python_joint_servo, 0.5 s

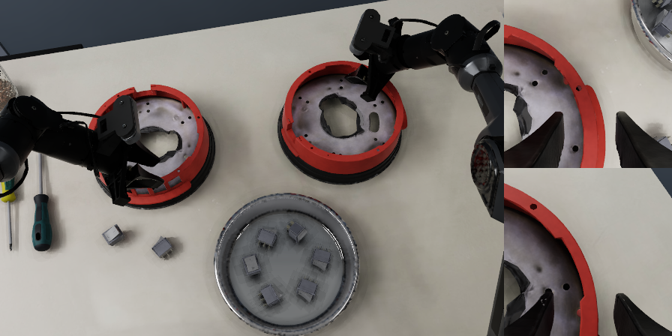R joints -2 135 -107 37 46 -89, 569 -243 71, 41 48 -78, 86 -49 15, 44. L joints 3 118 -81 -43 68 97, 385 142 107, -4 -63 -78, -98 -12 15, 38. Camera 14 -12 852, 43 -1 -90, -12 -99 -4
right.servo_j([-0.038, 2.360, -1.872, 0.651, 0.808, -1.550])
right.gripper.move(0.044)
left.servo_j([0.053, 2.066, -1.413, -0.749, 1.180, 1.692])
left.gripper.move(0.038)

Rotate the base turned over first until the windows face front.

right.servo_j([-0.040, 2.364, -1.861, 0.653, 0.790, -1.570])
right.gripper.move(0.000)
